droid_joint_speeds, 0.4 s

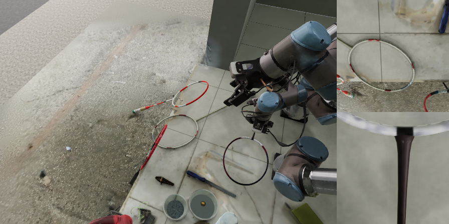R joints 125 -93 138 -120 -102 132, 187 26 52, -9 -32 -94, 99 -9 -7, 8. L joints 71 -127 111 -101 -83 -16, 367 254 442, 48 -2 -88, 1 100 -2, 88. Camera 357 816 1007, 24 -57 -79, -92 -39 0

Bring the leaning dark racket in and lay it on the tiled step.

[0.11, 0.08, 0.04, -0.08, 0.00, 0.16, 1.00, 0.00, 0.00, 0.00, 0.00, 0.00, 0.00, 0.00]
